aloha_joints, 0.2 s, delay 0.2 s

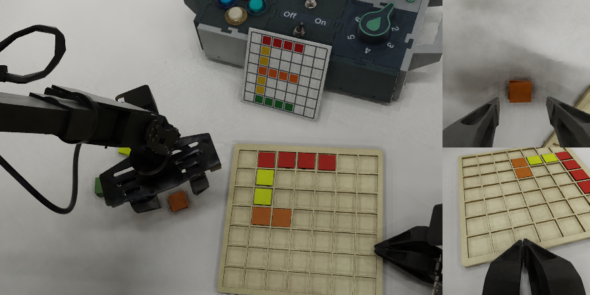R joints 9 43 67 -54 -67 -21, 190 -93 18, 23 81 -54, 96 -28 -1, 0. L joints -22 15 46 1 26 -45, 256 187 32, 1 0 -100, 37 -93 1, 47. Camera 0 4 729, 42 16 -89, 7 -99 -14
[-0.384, 0.266, 0.811, 0.015, 0.462, -0.783, 0.68, 0.162, 0.756, 1.175, -0.938, -1.170, -0.362, 0.00]

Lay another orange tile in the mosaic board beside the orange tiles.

[-0.365, 0.314, 0.804, 0.010, 0.428, -0.772, 0.69, 0.166, 0.756, 1.173, -0.931, -1.156, -0.359, 0.00]
